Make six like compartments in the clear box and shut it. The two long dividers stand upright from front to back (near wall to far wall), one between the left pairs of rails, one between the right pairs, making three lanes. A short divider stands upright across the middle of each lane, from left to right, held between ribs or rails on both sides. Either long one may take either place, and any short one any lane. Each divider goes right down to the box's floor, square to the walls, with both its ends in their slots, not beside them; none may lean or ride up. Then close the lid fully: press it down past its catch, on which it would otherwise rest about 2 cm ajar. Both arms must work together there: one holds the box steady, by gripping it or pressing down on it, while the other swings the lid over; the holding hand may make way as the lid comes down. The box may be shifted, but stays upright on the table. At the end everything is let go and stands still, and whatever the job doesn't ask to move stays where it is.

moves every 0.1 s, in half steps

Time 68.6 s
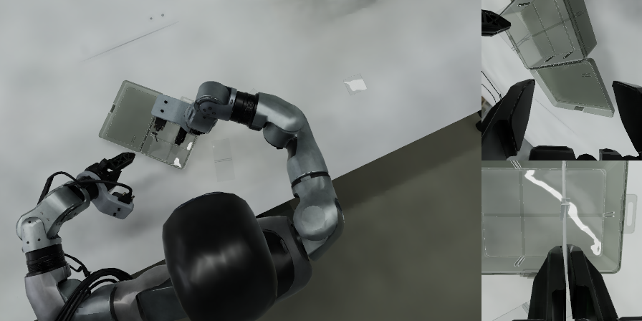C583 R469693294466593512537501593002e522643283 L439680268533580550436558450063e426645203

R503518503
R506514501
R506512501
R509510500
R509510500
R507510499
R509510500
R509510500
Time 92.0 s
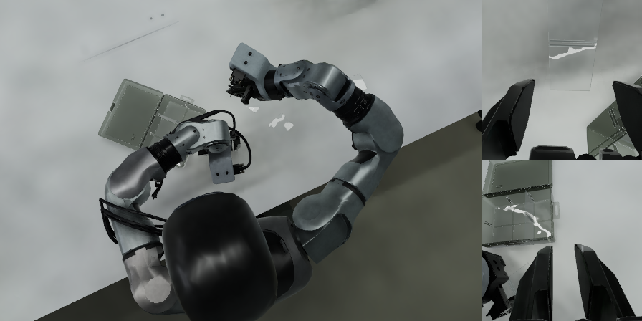C583 R496666309429568517540519590016e562636277 L491700279500600499401499484064e453643254

L501496503
hold
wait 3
L498510504
L497522505
L495534506501498503500
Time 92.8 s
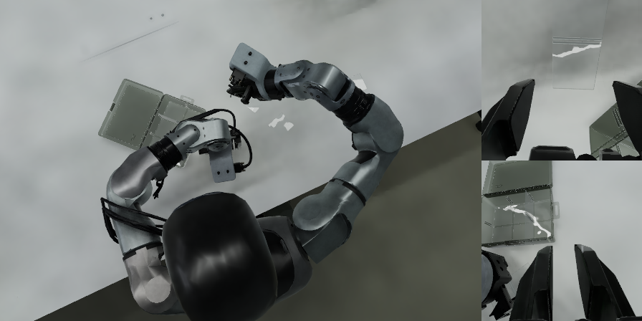C583 R496666309429568517540519590016e562636277 L491701280501600499401501483064e454644254

L494540504
L494538504
L494532504
L493522501
L494520499
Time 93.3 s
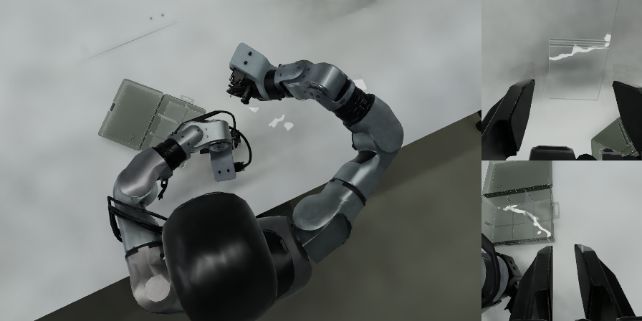C583 R496666309429568517540519590016e562636277 L491707281500600500402500482064e456647254

L495520497
L496520498
L496520498
L496518498
L495516497
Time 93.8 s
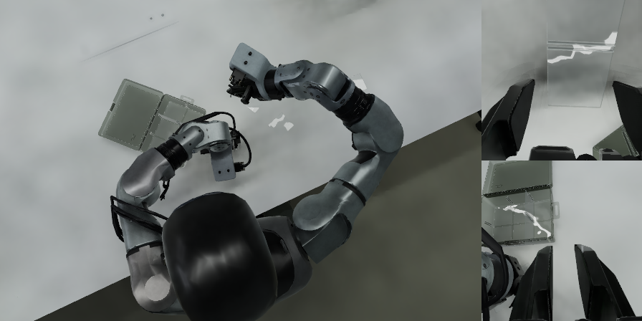C583 R496666309429568517540519590016e562636277 L491710282500600500402500482064e457648254

L495516496
L495512496
L497510497
L497508497
L497508497
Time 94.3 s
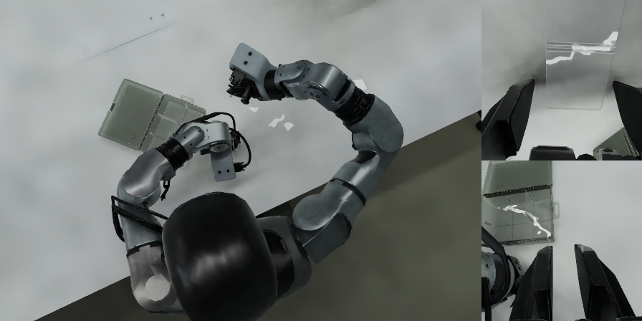C583 R496666309429568517540519590016e562636277 L491710281500600500402500483064e457648254

L497508497
L497508497
L497508497
L497508497
L497506497
L497506497
L497506497499500502460
L497506497499500502460
L498506495497500501460
L498506495497500501460
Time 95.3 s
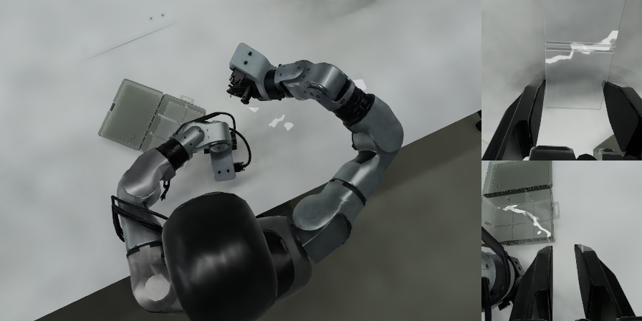C583 R496666309429568517540519590016e562636277 L491710282500600500401500483046e457648254

L497506497499500502460
L497506497499500502460
L498506495
L497506497
L497506497
L497506497
L497506497
L497506497
L497506497
L497506497
L497496497
L499488497
L498468499503498499490
L500446504505496494490
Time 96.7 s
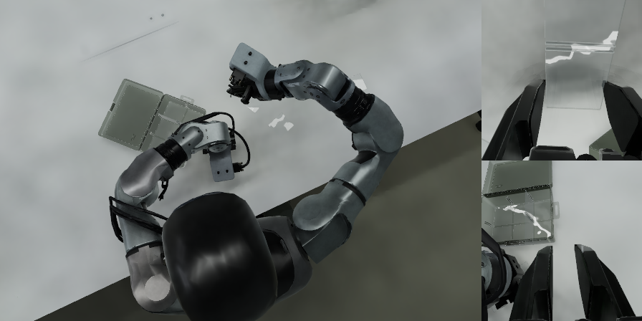C583 R496666309429568517540519590016e562636277 L489708281499600500402499482046e455647253

L498432508516490485490
L497428507521486479490
L494436508527484475490
L498442510530486472490
L495452511533484471490
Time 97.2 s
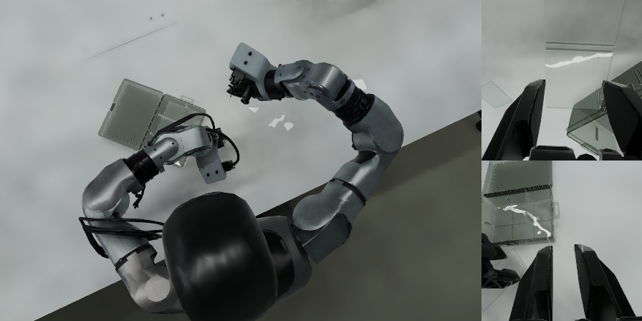C583 R496666309429568517540519590016e563636276 L485696283512598517406517470046e443643247

L492456512532482473490
R500502496499500502500 L491458514534482474490
R499502488498500504500 L491456516534482474490
R495508469493504515510 L489456515535482472490
R489510448488504525510 L489454515535482472490
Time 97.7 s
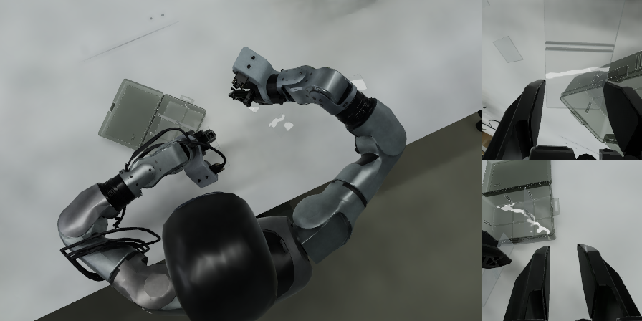C583 R498669306428567517542523588022e565638274 L481690285526588540418542462046e433644236

R484510431484506535506 L488454516534482474490
R477500426486506540500 L488454516536482475490
R476498427486506540500 L486456516533482476490e483516455
R477494436490504537500 L487458514530484478490
R480492449492504532500e516546457 L491460514527488484490
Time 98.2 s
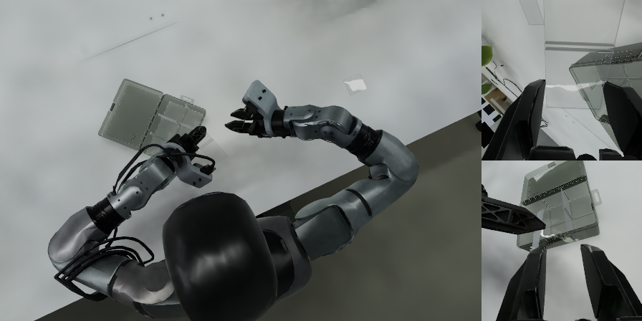C583 R495673291414549514539545580026e573646263 L478684287533572561433563461046e428647226

R487492470498502519500e506536472 L495468511519494491490
R489496477499502513500 L496474509517494492490
R491504476498500510500 L492476507515494491490
R489510471495500511500 L491476505515492491490
R489508475495500511500 L493476506513494491490
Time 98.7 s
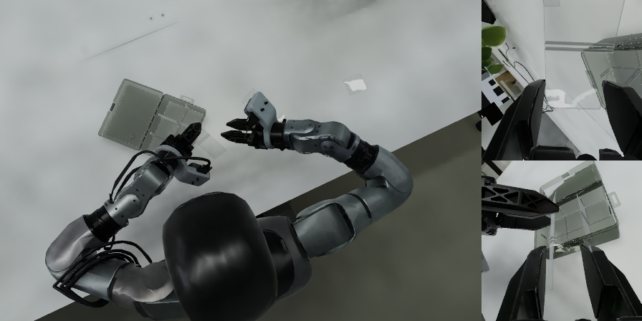C583 R493673287410540516536551578026e574652258 L476680288534564569439571464046e427648222

R491506476494500508500 L496480505512494492490
R493508477495500506500 L496482505510496493490
R490506480496498505500 L496482505511496496490
R486508483 L494482504511496496490
R485510484497498503500 L495482502509496495490
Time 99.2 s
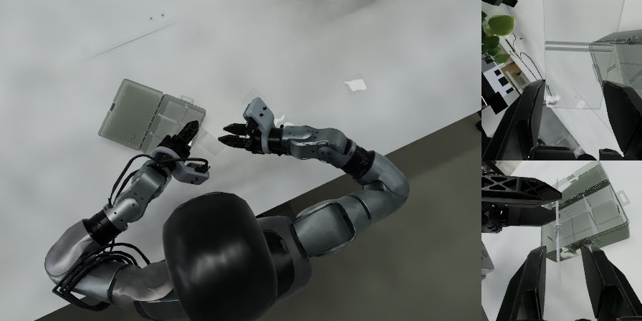C583 R492674285408537516535554577026e574655256 L475678289534558574444575466046e427648221

R489508486 L497484503508496497490
R492504488 L499488502505498498490
R496502489 L499492502
R496500489 L502492501
R496500489 L502492501
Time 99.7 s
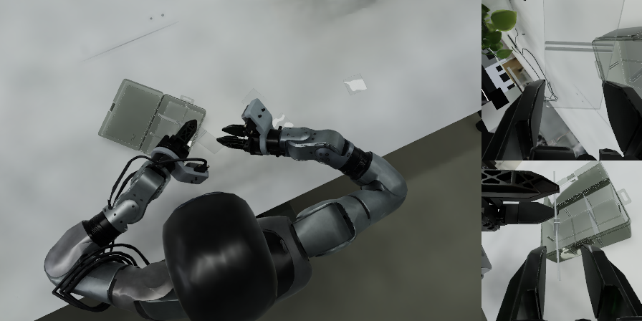C583 R491675284408537517535554576026e573656256 L475677289533557575445577466046e427648220

R496500489 L500492500
R496500489 L500494500
R497500492
R500500496
hold
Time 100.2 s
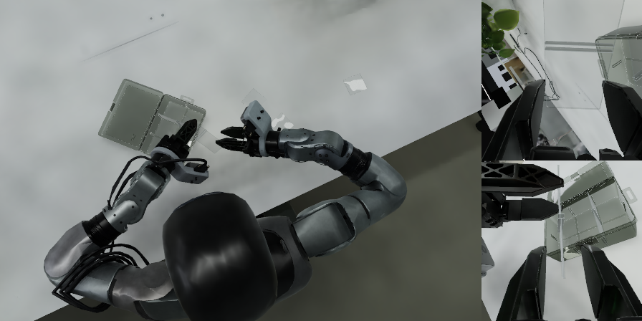C583 R491675283408536515534555576026e573657256 L475676289534556576445577468046e427648220

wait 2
R491506500501498503500
R485508500503496503500
R479514502503496503492
R481514502504498502492
R481512502504498502495
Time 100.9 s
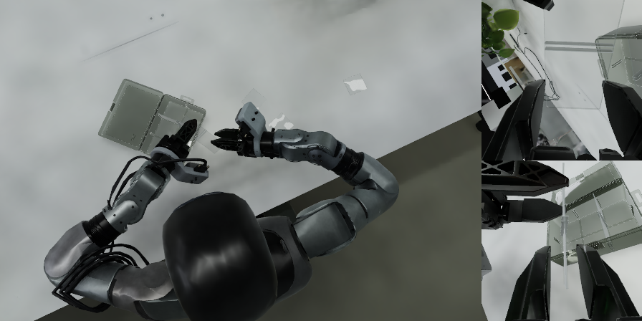C583 R487676283407533514531555578019e570659256 L475676289533556576445577467046e427648220

R483510503
R485508504
R490506502
R490508502502500501500
R488506503
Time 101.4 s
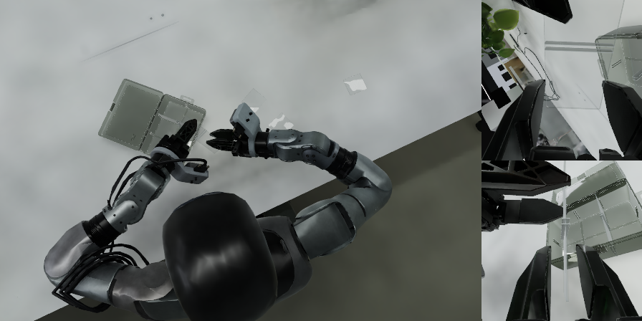C583 R484678283406532513530554579018e568662257 L475676289533556576445577467046e427648220

R489504504
R495502502
hold
hold
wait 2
R498500504
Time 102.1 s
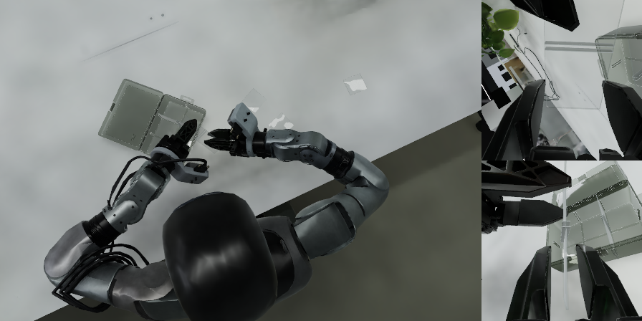C583 R483678283406532513529554579018e567662257 L475676289533556576445577467046e427648220

R498498504
R497498503
R497498501
R497500501
R499500502499500497482
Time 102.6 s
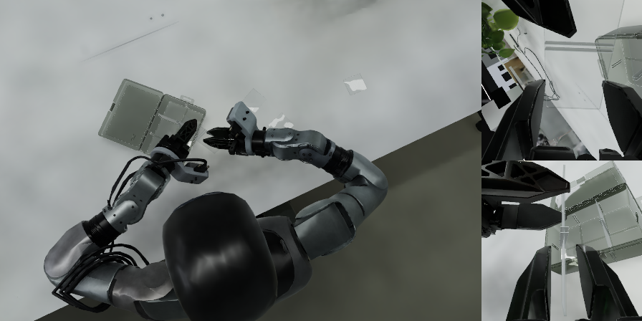C583 R483678284406532514530553579012e567662258 L475676289533556576445577467046e427648220

R500500500499500497482
R501500498498498499494
hold
hold
hold
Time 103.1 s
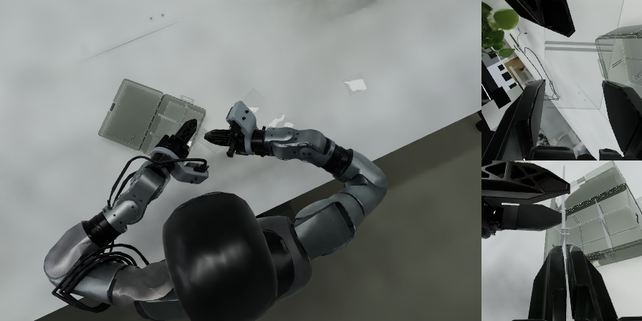C583 R483677284406532514530553579001e567662258 L475676289533556576445577468046e427648220

L500502500500500500519
L500500500500500500519
L500500500500500500515
R497496501
R497496501
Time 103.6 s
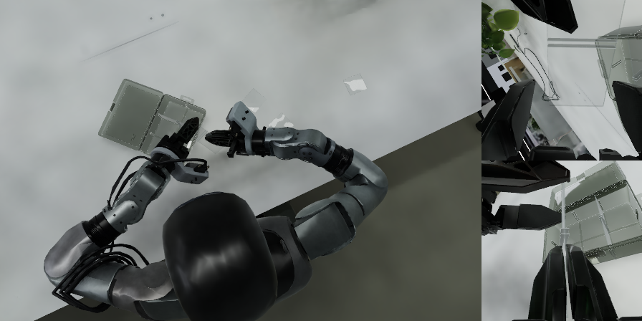C583 R483678284407534513530553579001e567662258 L475676289534556576445577468063e427648220

R499496502
hold
L498496495
L494492489
R498500499 L480482471498498495500
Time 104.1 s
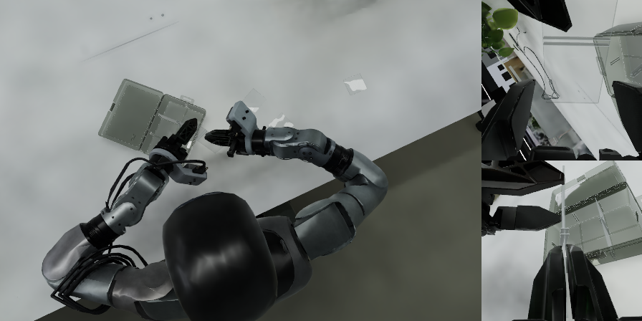C583 R483678284406533513530553579002e567662259 L473675288532556576445577467063e426646217

L468474459496496489500
R488502501506500492499 L453474459490494478463
R479506503511500485499 L448476465487492470463
R479508497511496485499 L457484478489494471476
R474514495512496479499 L452484480487492470495
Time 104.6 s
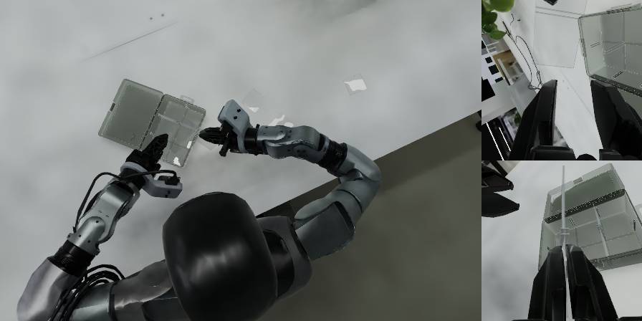C583 R479677285409537515533546583002e563662263 L462671280535557574458580458027e425635205

R466516497517496473499 L444486478486490467500
R467516496516496474499 L443488480487488472500
R470524497515496472499 L446486479487488470500
R469524501517496468499 L436486477486486467500
R471518500514496474499 L439488480488486473500
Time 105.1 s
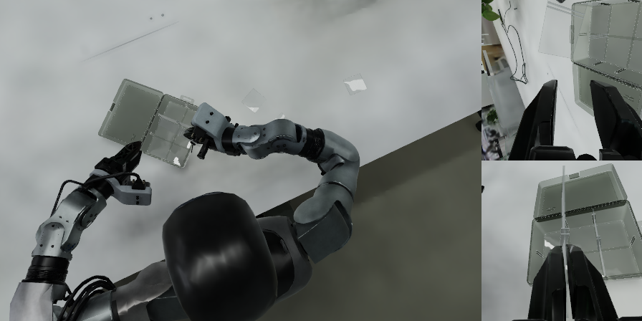C583 R471678286416551519536527589002e552662271 L449669275540557571477582447026e427628199

R473524501515498472499 L439488480487486470500
R470524504519498469499 L431486477486486469500
R471518502519496473499 L435488479487486472500
R480520504515498476499 L441488479489486475500
R485520504512500479499 L447490480489488475500
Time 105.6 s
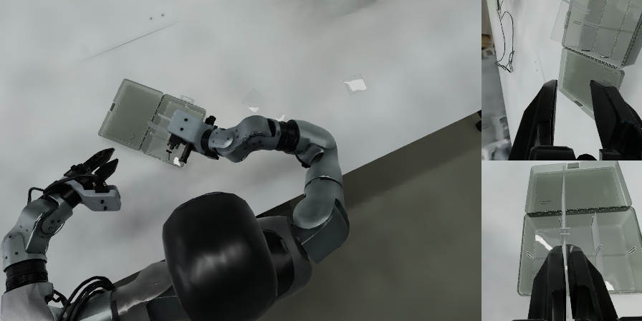C583 R464681285425562523537510592002e540660277 L436667271545557569497578437026e427629199

R483514503510498483499 L448488483490488478500
R488514503509498484499 L455488488493490481500
R491510505508500488499 L467490491497490488500
R494510504505500494499 L472490494499492488500
R498512504 L475492493498492490500
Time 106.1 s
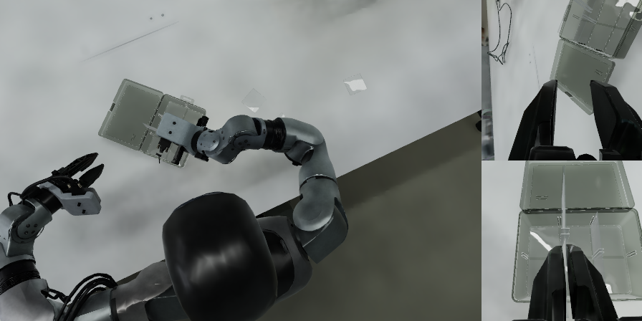C583 R461683285430567525537504593002e534659278 L429666268548556568508574433026e426631200

R498510504 L474492495498492490500
R497510505 L478492494497494492500
R497510505503500497499 L480494495499494493500
R498508504 L481492498501494494500
R498508504 L487494500500494496500
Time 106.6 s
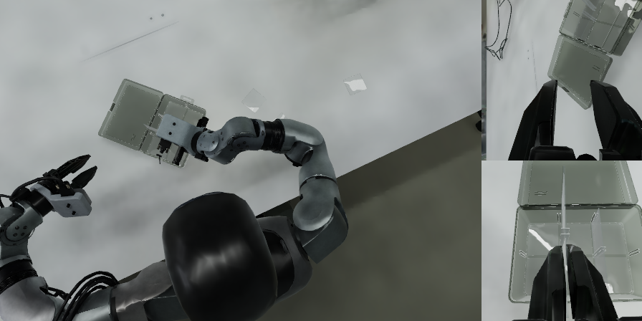C583 R461685285431567525537503593002e534659277 L426665267549556567512572432026e426632201

R498510504 L491496500
R498508504 L493496501
R498504504 L493494501
L493494501
L496496500
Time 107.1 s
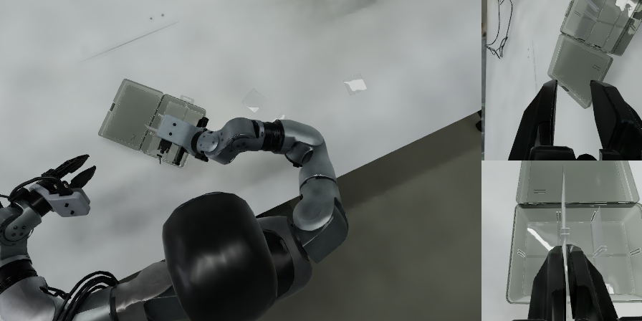C583 R461686286431568525537503593002e535660277 L426665267548555568514572432026e426632201

L496498500
L496498500
hold
hold
hold
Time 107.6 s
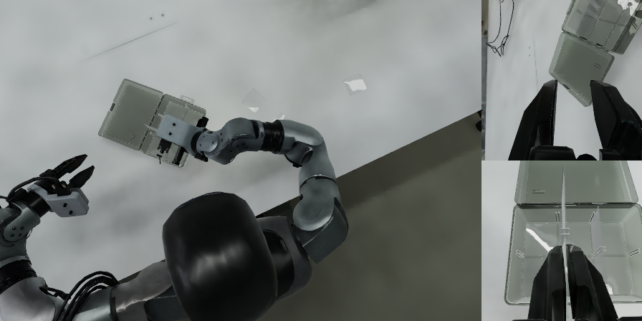C583 R461687286431567526537502593002e534660277 L425665267548555569514572432026e426632201

hold
R497502497504500502499
R492504494
R490502493505500503499
R494504493
R498508499
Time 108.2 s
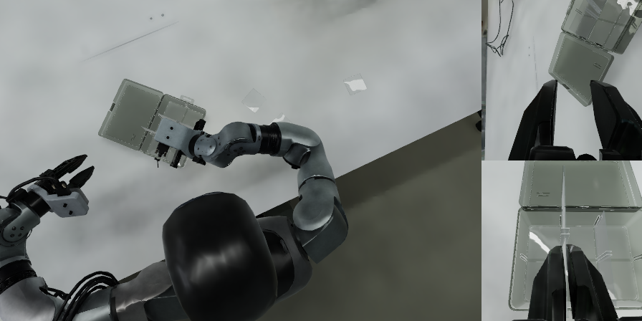C583 R459687285430566527536500593002e533661276 L425665267548555568514572432026e426632201

R499512497
R501512498
R503514499
R503514499
R504512500
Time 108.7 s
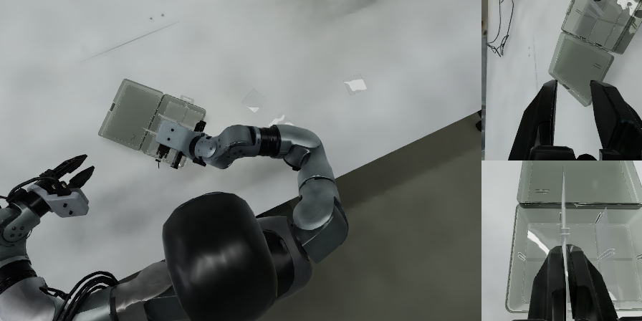C583 R459689285430566528537499593002e534661276 L425665267548555568514572432026e426632201

R507508499
R507506499
R503504497499500497499
R501504498497500492499
R501506498496500489499
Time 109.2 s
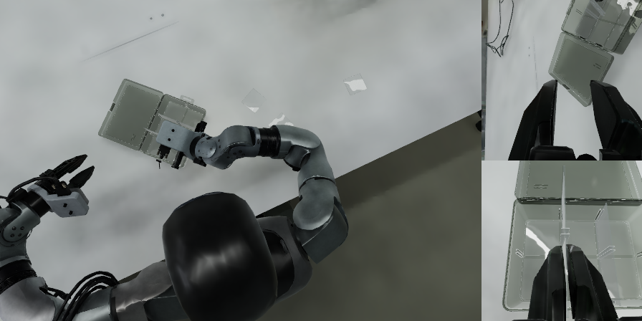C583 R460691285432567528536498593002e533661276 L425665267548555568514572432026e426632201

R498506499493500486499
R497506501493502486499
R497508501495502491499
R502512501
R502512501
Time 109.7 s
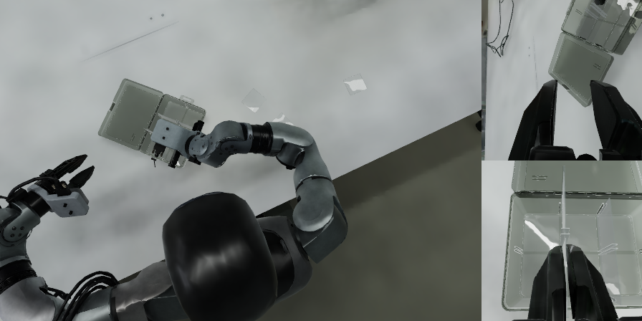C583 R459692285436573526537499593002e530660276 L425665267548555568514572432026e426632201

R501514498
R502510501
R502506501
hold
hold
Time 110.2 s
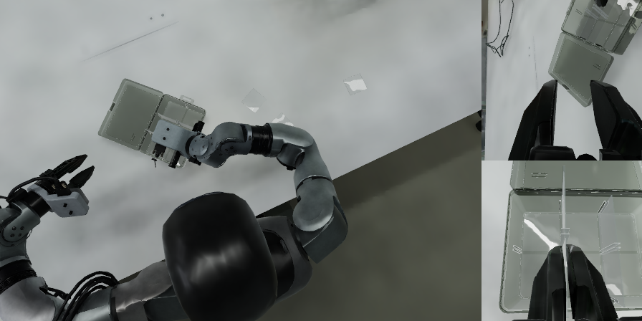C583 R459693285437573526537499593002e530661276 L425665267548555568514572432026e426632201

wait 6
R500502500
R498502499
R498504499
R500506500
R499506497
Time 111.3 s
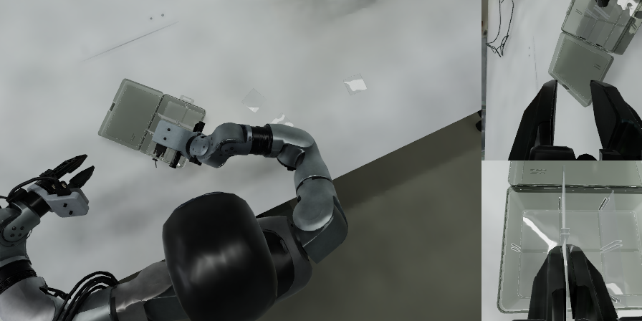C583 R459694285437573526537499593002e530661276 L425665267548555568514572432026e426632201

R499506497
R498506499
R498506499
R498506499
R498506499
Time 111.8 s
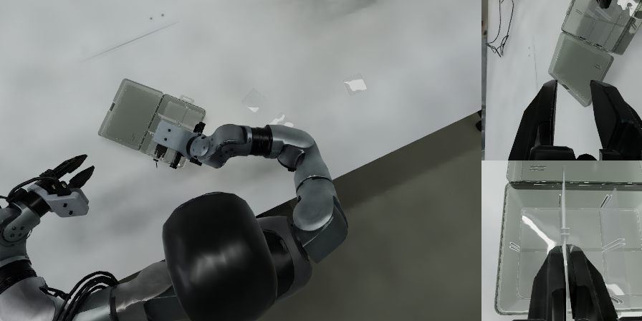C583 R459696285437573527537499593002e531661275 L425665267548555568514572432026e426632201

R498508499
R499510497
R499512497
R498512499
R498508499
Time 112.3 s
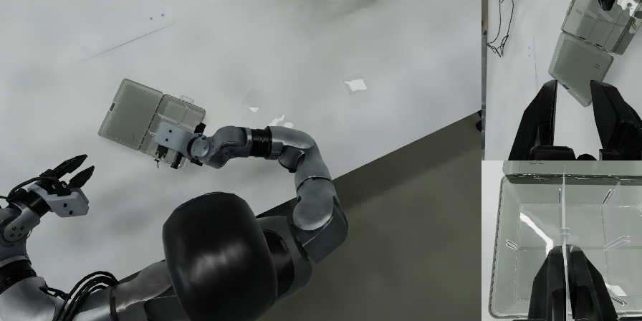C583 R460698285437573527538499593002e531662275 L425665267548555568514572432026e426632201

R498510499
R498512499
R498512499
R499512497
R499514497
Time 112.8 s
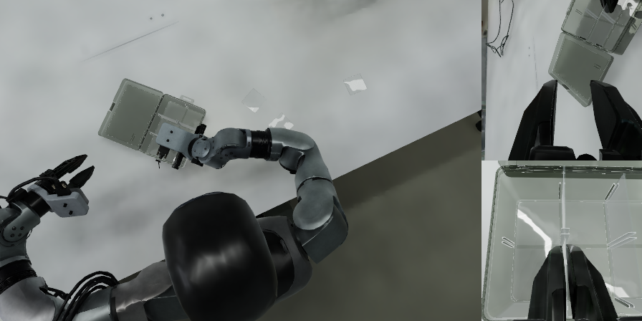C583 R460701285437573527538499593002e531663274 L425665267548555568514572432026e426632201

R498510499
R496506498
R496506498
R498506499
R499508497
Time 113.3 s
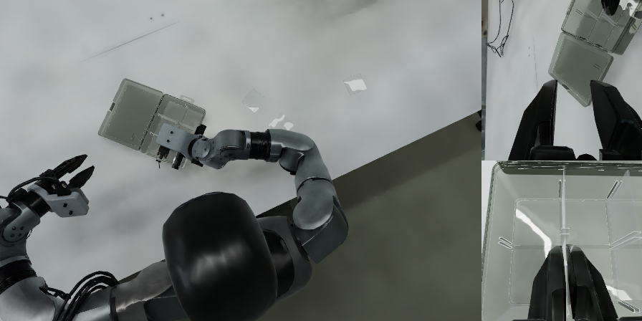C583 R459702285436572527538499593002e531663274 L425665267548555568514572432026e426632201

R500510496
R502512496
R503512497
R500500500500500500499
R500500500
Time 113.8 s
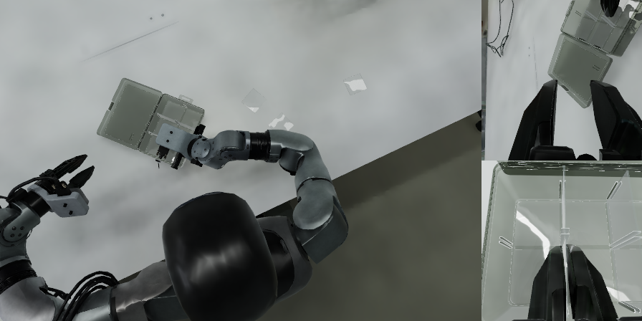C583 R458702285435571527538499593002e531664274 L425665267548555568514572432026e426632201

hold
hold
R501502498500500500517
R501502498500500500517
R498500499500500500512
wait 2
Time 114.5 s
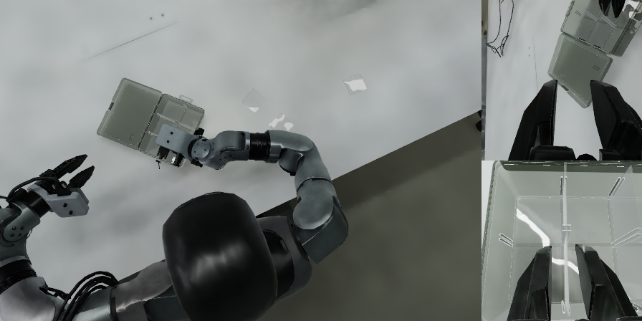C583 R459703285436572527538499593017e531664274 L425665267548555568514572432026e426632201

R497496501
R499496502
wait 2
R500488500
R500482500
R504462500
R510446498
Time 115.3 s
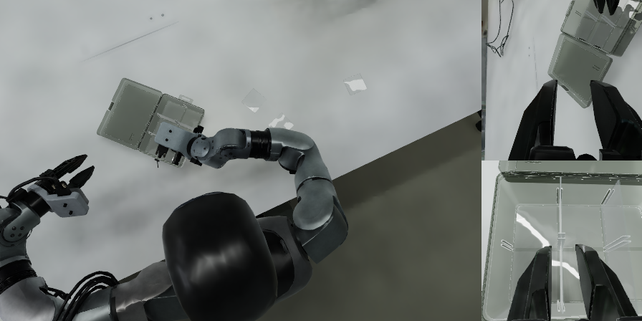C583 R459698286436571528538498593017e532663274 L425665267548555568514572432026e426632201

R535448501495504497500
R559460505494508495500
R547478502493508497500
R551488499493506497500
R564496505492510494500
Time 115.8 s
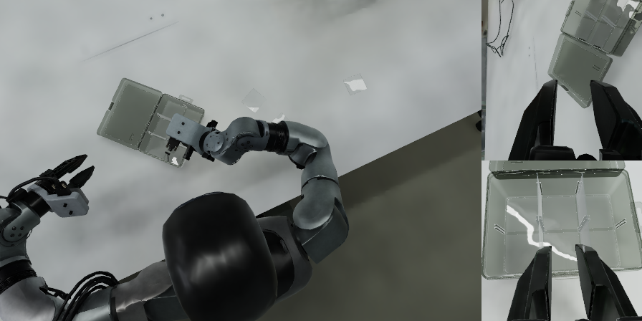C583 R470691288440574530543498590017e538661276 L425665267548555568514572432026e426632201

R574498508492512494500
R572500502491510496500
R575504504491510496500
R570504506492510494500
R568510505492510494540e550502477
